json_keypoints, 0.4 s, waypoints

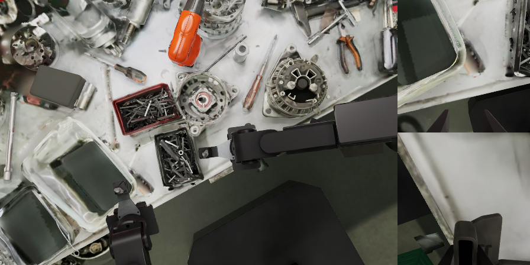R 433 -36 80, 0 -1 -100, 93 -36 0, 15. L 434 254 160, 33 -9 -94, -25 -97 0, 25. Camera 455 74 1212, 6 -3 -100, -48 -88 0
{"right": {"points": [433.6, -34.7, 199.6, 417.0, -29.7, 79.6, 449.6, -42.3, 79.7]}, "left": {"points": [393.7, 264.3, 272.9, 428.1, 232.1, 160.3, 439.3, 275.7, 160.2]}}

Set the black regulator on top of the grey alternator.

{"right": {"points": [454.1, -148.0, 321.5, 444.6, -147.4, 201.5, 464.5, -149.0, 201.5]}, "left": {"points": [393.7, 264.3, 272.9, 428.0, 231.8, 160.2, 439.3, 276.2, 160.2]}}
